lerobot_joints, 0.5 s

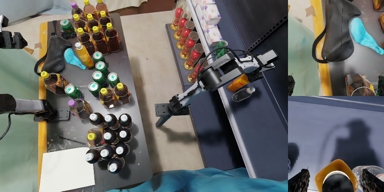R joints -69 106 81 -25 5 4, 158 -829 133, 13 -62 -77, -97 -23 3, 61. L joints 13 76 99 -84 6 11, 272 404 313, 48 0 -88, -1 -100 -1, 94. Camera -206 -141 896, 32 -5 -95, -6 -100 4
{"right_j1.pos": -69.5, "right_j2.pos": 106.2, "right_j3.pos": 80.5, "right_j4.pos": -24.8, "right_j5.pos": 5.2, "right_j6.pos": 4.1, "right_grip.pos": 65, "left_j1.pos": 12.6, "left_j2.pos": 76.1, "left_j3.pos": 98.9, "left_j4.pos": -84.2, "left_j5.pos": 6.2, "left_j6.pos": 11.3, "left_grip.pos": 100}

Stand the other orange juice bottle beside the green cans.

{"right_j1.pos": -63.6, "right_j2.pos": 99.7, "right_j3.pos": 87.3, "right_j4.pos": -36.4, "right_j5.pos": 5.1, "right_j6.pos": 5.0, "right_grip.pos": 66, "left_j1.pos": 12.6, "left_j2.pos": 76.1, "left_j3.pos": 98.9, "left_j4.pos": -84.2, "left_j5.pos": 6.2, "left_j6.pos": 11.3, "left_grip.pos": 100}
